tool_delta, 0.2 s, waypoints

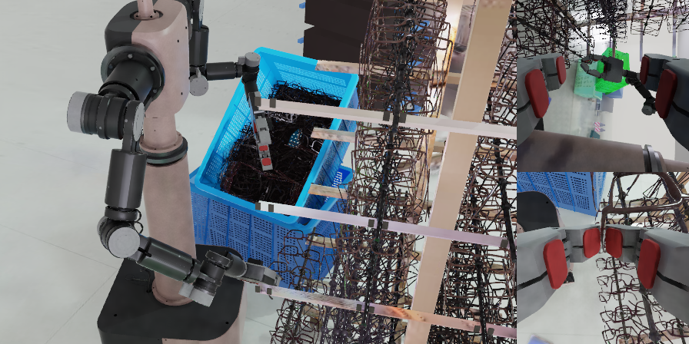R 28 1273 1263, 30 76 57, 91 -6 -40, 9. L 28 1060 1652, 15 22 -96, -9 -97 -24, 106. Camera 1821, 0 56 83, 100 0 0

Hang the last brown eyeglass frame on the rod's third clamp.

R500500505500500499499 L500500500500500500499
